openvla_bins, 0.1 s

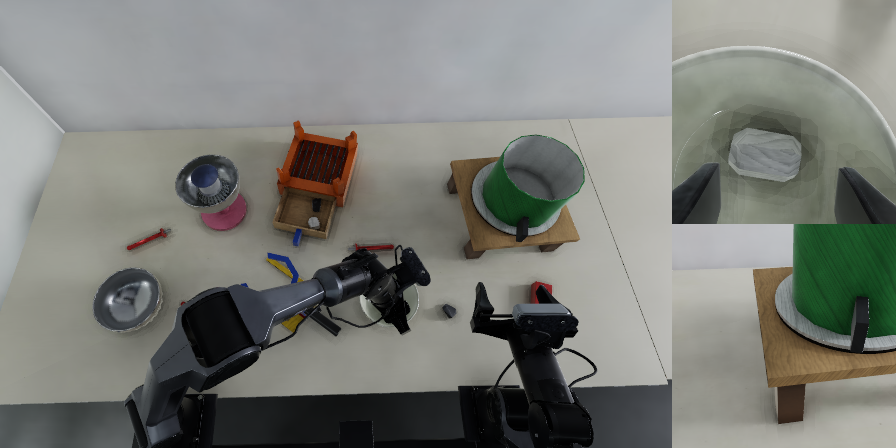R 309 121 679, 4 -69 72, 100 4 -1, 100. L 121 162 815, 32 38 87, 38 79 -49, 48. Camera 857, -1 -44 -90

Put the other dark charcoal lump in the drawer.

146 123 126 115 133 147 255 142 126 120 131 124 114 123
